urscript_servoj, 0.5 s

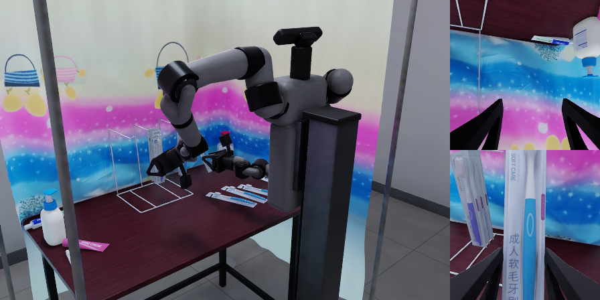R joints 35 15 -33 -125 -16 1 13, 414 18 201, 97 24 -2, 24 -97 1, 39. L joints -67 82 -112 -127 -97 33 -53, 353 298 242, 75 35 -57, -42 91 0, 55. Camera -844 991 811, 72 -61 -34, -65 -76 0
servoj([0.6072, 0.2643, -0.5756, -2.1843, -0.2871, 0.0254, 0.2339]) # right
rq_move(144) # right
servoj([-1.1618, 1.4293, -1.9599, -2.2116, -1.7001, 0.5748, -0.9291]) # left
rq_move(99) # left

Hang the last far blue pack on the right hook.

servoj([0.5787, 0.2346, -0.5554, -2.1125, -0.2730, -0.0254, 0.2201]) # right
rq_move(157) # right
rq_move(96) # left
